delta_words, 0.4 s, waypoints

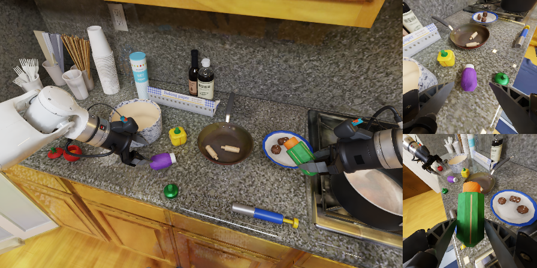R 271 482 364, -61 71 36, 69 25 68, 46. L -173 570 466, 61 77 20, 31 1 -95, 73. Camera 668, 0 72 69, 100 0 0

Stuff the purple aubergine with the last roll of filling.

R right 65 near 5 tipnear 9 cw 10 tipright 2 close 46 L left 9 down 20 away 6 ccw 1 tipright 1 open 1
